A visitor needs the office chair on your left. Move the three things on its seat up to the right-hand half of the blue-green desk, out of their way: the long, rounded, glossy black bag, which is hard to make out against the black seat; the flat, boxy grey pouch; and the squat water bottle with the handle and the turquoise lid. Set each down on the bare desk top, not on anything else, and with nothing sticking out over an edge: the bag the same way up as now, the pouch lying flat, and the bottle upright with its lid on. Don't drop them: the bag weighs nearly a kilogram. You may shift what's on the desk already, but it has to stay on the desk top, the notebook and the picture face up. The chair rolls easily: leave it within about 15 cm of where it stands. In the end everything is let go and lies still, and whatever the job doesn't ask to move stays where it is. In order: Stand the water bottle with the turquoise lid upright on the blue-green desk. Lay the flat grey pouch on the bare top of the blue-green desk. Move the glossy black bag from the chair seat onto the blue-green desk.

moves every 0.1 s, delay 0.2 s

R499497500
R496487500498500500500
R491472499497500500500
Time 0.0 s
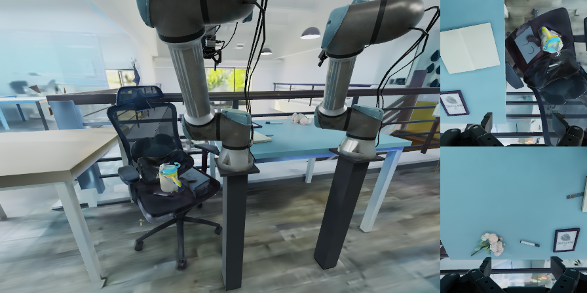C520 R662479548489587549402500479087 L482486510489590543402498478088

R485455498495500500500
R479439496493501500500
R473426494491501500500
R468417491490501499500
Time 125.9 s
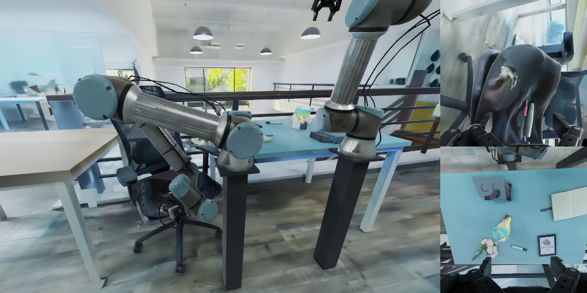C520 R640423536497596529402503481087 L443640434440536571476407527088

L502519497514503511500
L502518498512504510500
L502518500511505509500
L502516502510505508500
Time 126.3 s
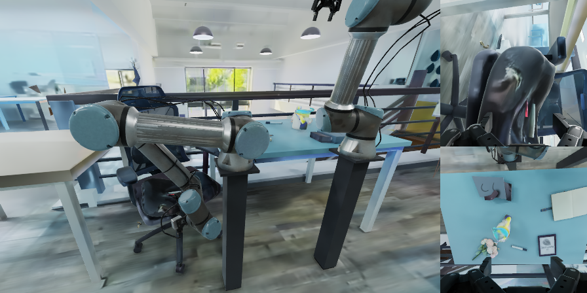C520 R640423536497596529402503481087 L444644433437520575486402515088

L501515503509505508500
L501514504509504507500
L501513504508504507500
L501512503507503506500
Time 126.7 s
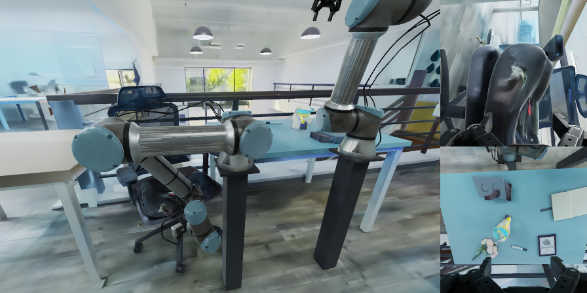C520 R640423536497596529402503481087 L444648433439509578493400506088

L501509503506503505500
L500508503505503505500
L500507503505502504500
L500507503504502504500
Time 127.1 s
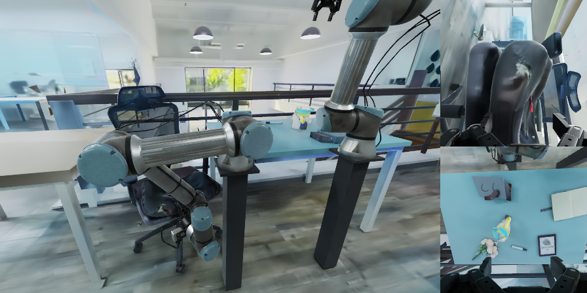C520 R640423536497596529402503481087 L445651434441501580498400500088

L500507503504502504500
L500506503504502503500
L500506503504502503500
L500505503503502503500
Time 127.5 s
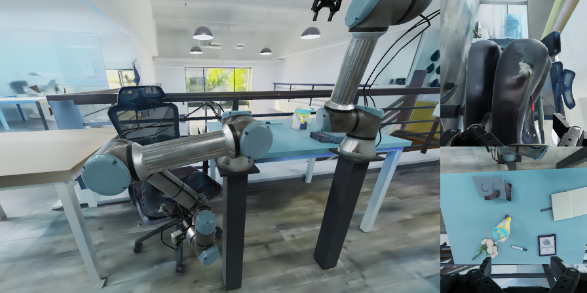C520 R640423536497596529402503481087 L445653435442496581501400496088

L500505502503502503500
L499504502503502503500
L499504502502502502500
L499504502502501502500
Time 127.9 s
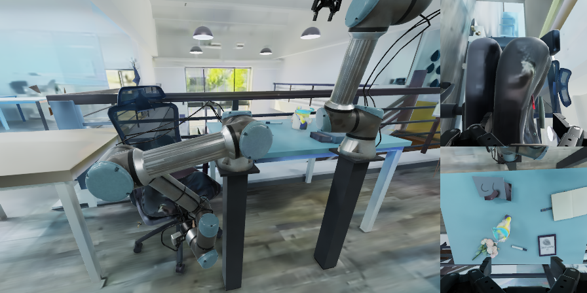C520 R640423536497596529402503481087 L445654435443493582503400493088

L500504502502501502500
L500504502502501502500
L499504502502501502500
L499504502502501502500
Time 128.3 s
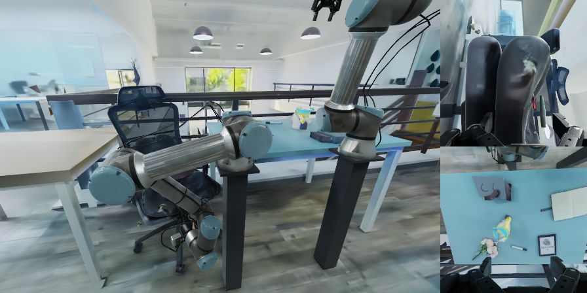C520 R640423536497596529402503481087 L445655436444490582504400491088

L499504502503501502500
L499504502503501502500
L499503501502501502500
L499502501
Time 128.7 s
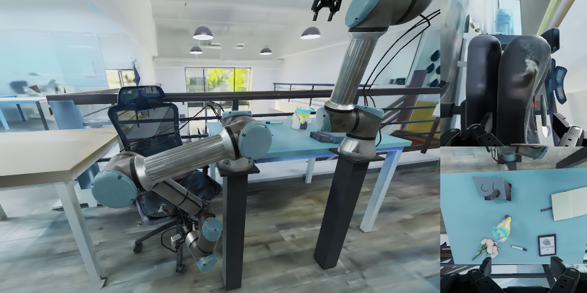C520 R640423536497596529402503481087 L445656436445488582506401489088

hold
hold
hold
hold
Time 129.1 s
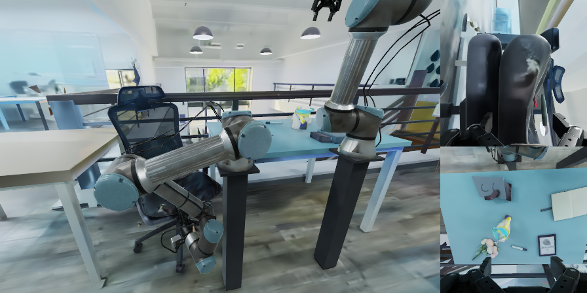C520 R640423536497596529402503481087 L445656436445486583507401488088

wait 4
L498500505
L495500509500501501500
L495500509
L494500511
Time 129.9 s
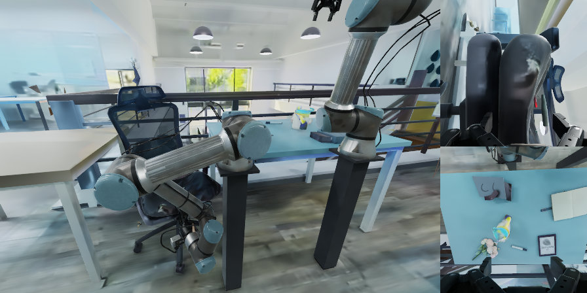C520 R640423536497596529402503481087 L444656437446486583507401488088

L493500512
L492500512
L492499512
L492498511
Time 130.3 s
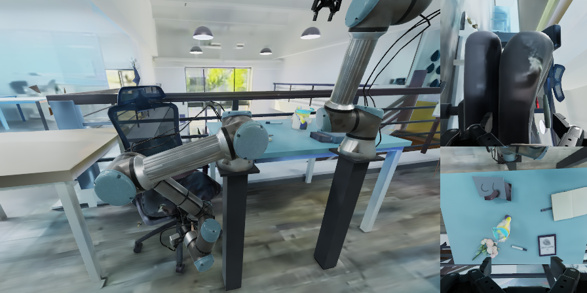C520 R640423536497596529402503481087 L443656439446485583508401488088

L492498511
L493497510
L494498509
L494498508
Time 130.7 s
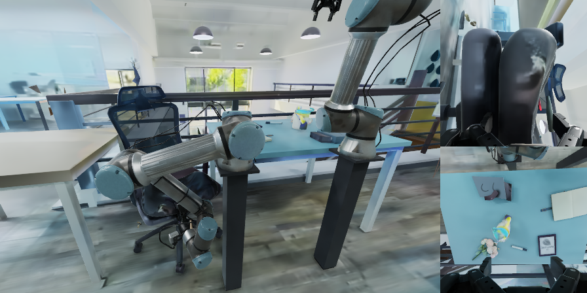C520 R640423536497596529402503481087 L441656442447485583508401488088

L495498507
L495498507
L496498506
L496498506
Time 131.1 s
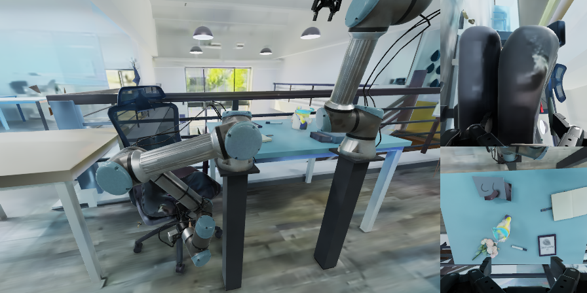C520 R640423536497596529402503481087 L440656444447485583508401488088

L497498505
L497498504
L497498504
L497498503
